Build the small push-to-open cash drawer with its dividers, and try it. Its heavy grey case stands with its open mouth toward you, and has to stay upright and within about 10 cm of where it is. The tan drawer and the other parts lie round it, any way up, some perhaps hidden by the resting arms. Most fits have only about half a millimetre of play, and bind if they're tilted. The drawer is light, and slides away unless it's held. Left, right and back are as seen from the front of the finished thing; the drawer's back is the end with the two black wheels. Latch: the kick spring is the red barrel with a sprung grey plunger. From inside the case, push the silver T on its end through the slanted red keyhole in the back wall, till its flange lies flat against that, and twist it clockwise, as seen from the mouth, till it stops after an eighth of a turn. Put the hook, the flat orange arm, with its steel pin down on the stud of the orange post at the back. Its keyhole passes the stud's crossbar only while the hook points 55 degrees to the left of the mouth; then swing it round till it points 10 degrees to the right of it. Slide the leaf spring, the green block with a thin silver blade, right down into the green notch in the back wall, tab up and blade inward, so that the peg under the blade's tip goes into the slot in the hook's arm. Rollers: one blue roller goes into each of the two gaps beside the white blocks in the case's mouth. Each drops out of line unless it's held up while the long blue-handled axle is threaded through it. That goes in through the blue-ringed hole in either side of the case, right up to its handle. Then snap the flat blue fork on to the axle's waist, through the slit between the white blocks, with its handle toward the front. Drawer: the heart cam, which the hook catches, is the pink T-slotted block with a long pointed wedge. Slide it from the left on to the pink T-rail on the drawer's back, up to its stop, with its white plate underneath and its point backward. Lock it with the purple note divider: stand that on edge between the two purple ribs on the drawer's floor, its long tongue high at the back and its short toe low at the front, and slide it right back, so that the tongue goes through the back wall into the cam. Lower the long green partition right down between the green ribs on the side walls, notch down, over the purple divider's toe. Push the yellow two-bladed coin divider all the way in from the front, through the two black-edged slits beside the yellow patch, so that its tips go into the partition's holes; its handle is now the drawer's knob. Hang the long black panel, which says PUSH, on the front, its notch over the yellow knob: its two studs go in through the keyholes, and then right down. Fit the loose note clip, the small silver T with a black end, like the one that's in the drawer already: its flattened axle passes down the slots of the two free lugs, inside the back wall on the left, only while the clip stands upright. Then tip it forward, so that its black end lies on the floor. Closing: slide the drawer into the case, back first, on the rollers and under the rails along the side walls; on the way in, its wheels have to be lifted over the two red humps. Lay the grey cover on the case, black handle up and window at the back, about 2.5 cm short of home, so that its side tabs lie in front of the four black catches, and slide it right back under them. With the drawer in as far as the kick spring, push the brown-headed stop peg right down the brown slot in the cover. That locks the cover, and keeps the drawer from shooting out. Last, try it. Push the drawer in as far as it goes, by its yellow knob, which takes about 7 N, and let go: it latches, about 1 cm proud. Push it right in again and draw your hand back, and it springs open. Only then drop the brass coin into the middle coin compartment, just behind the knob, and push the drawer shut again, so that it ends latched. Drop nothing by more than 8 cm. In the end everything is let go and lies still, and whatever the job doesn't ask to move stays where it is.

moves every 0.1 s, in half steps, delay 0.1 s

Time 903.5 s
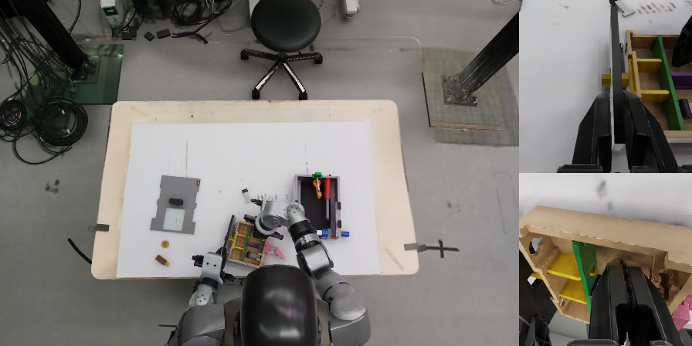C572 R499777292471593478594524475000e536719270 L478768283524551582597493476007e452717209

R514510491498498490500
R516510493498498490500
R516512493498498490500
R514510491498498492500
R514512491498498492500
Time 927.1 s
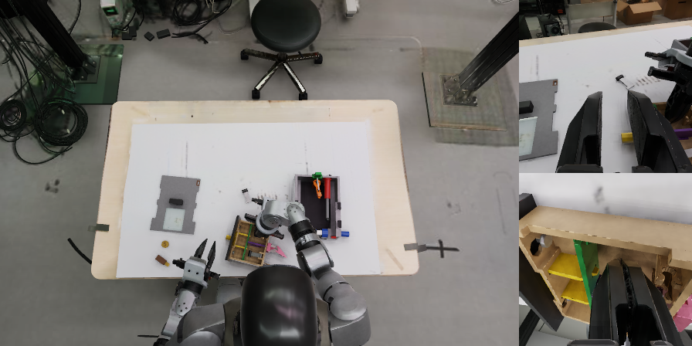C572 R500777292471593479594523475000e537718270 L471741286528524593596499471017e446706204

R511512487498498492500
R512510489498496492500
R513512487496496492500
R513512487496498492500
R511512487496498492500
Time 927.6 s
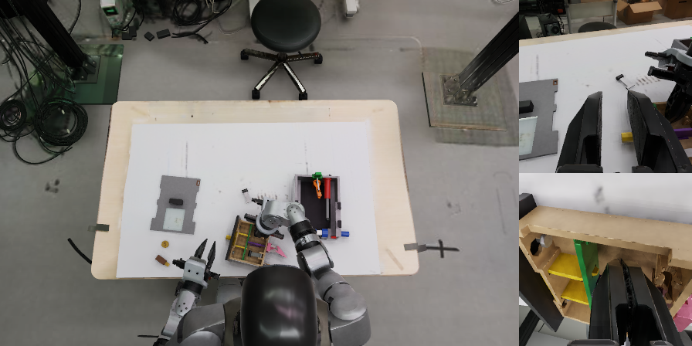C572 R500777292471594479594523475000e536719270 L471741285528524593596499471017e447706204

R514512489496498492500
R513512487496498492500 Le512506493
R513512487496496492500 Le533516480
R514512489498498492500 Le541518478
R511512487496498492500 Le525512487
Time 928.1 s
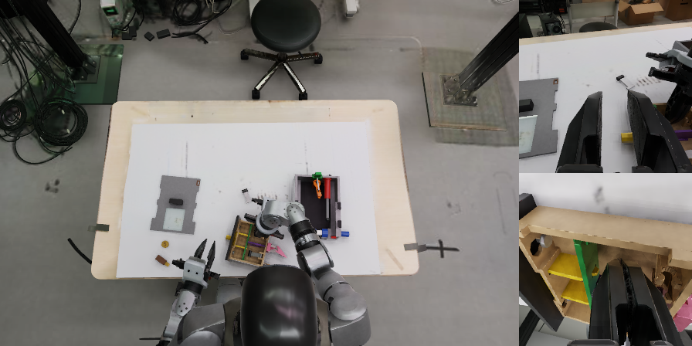C572 R500777292471593479594523475000e536719270 L471741286527524593596498473017e449707203

R514510489498498492500
R513512487496498492500
R511510487496498492500
R513512487496496492500
R513512487496496492500
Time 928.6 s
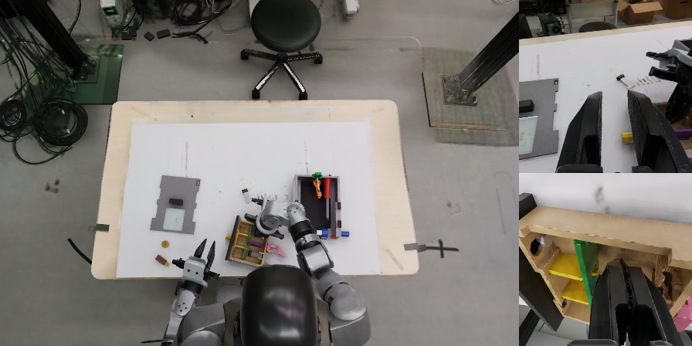C572 R500777292471593479594523475000e537719270 L471741286528524593596499472017e452709201

R511512487496496492500
R514512489498498492500
R514512489498498490500
R514512489498498492500
R511512487496498492500
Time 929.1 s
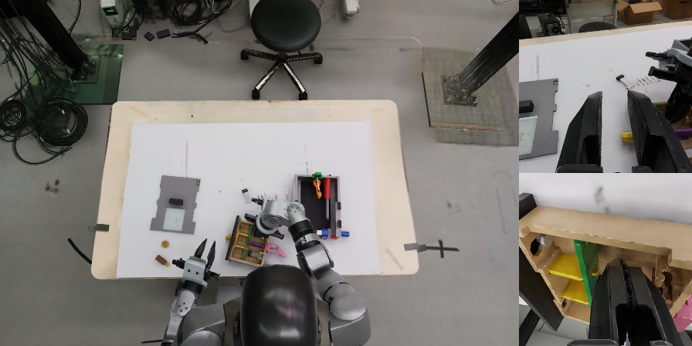C572 R499777292471593479594523475000e537719270 L471741286528524593596499471017e452709201

R511510487496498492500
R511512487496498492500
R511510487496498492500
R511512487498496492500 Le500500500
R511512487498498492500 Le500500500
R513512487498498492500 Le500500500
R511510487496498492500 Le500500500
R511512487496498492500
R513512487496496490500
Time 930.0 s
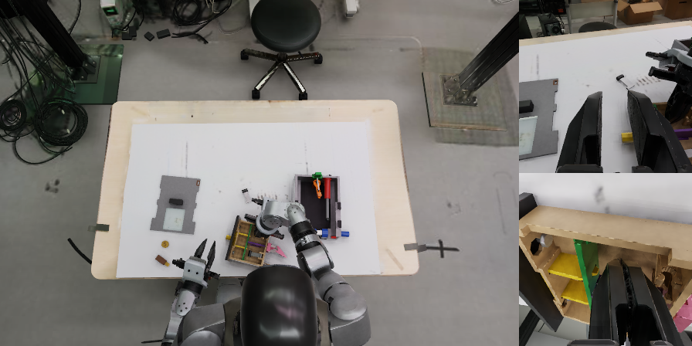C572 R499777292471594480594524475000e537719270 L471741286528524593596499471017e452709201

R513512487496496492500
R511512487496498492500
R511512487496498492500
R514512489496498490500
R513512487496498492500
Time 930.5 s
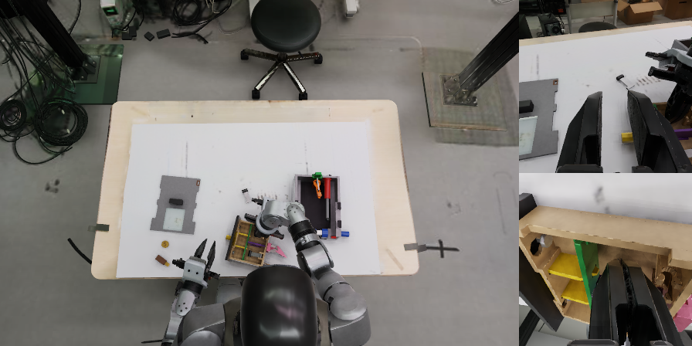C572 R499777292471593479594523475000e537719270 L471741286528524593596499471017e452709201

R513512487496496492500
R511510487498496492500
R513512487496498492500
R514512489498498492500
R511510487496498492500
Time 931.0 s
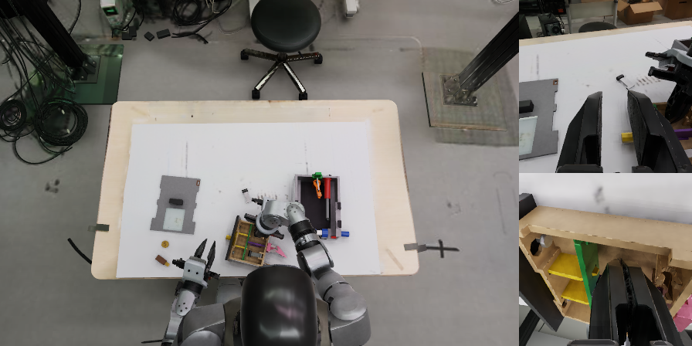C572 R499777292471593479594523475000e536718270 L471741286528524593596499471017e452709201

R513512487496498492500
R511512487498498492500 Le500500500
R511512487498496492500 Le500500500
R514512489496496492500 Le500500500
R511512487496498492500 Le500500500
R513512487496498492500
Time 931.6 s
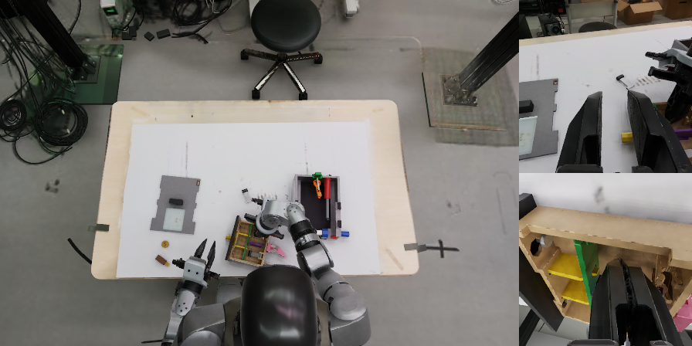C572 R499777292471593479594523475000e536719270 L471741286528524593596499471017e452709201

R514512489498498492500
R511510487498498492500
R511510487498496492500
R511510487496498492500
R513512487496496492500
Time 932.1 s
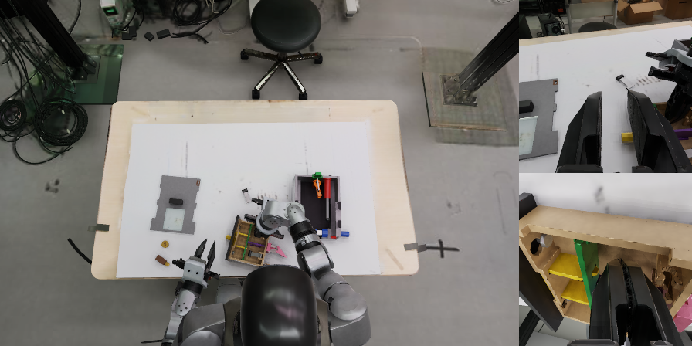C572 R499777292471594479594523475000e537719270 L471741286528524593596499471018e452709201

R514512489496498492500
R513512487496498492500
R514512489496498492500
R514512489496498492500
R513512487496496492500
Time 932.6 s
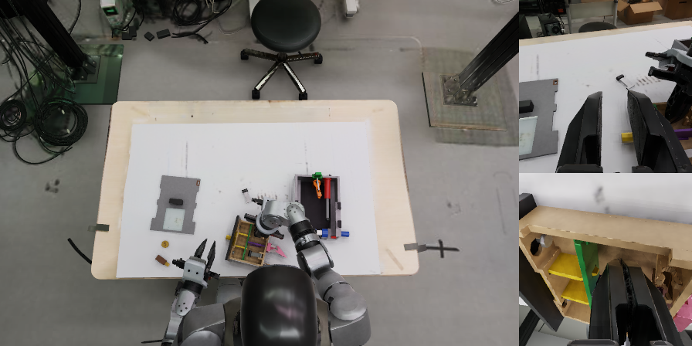C572 R499777292471593479594523475000e537719270 L471741286528524593596499471017e452709201

R513512487498498492500
R513512487498498492500
R512510489498498492500
R511512487496498490500
R513512487496498490500
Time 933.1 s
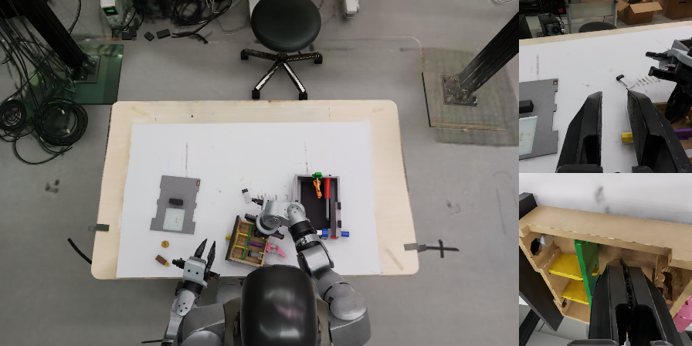C572 R499777292471593479594524475000e537719270 L471741286528524593596499471018e452709201

R511512487496498492500 Le500500500
R511510487496498492500 Le500500500
R511512487496496492500 Le500500500
R513512487496496492500 Le500500500
R513512487496496492500
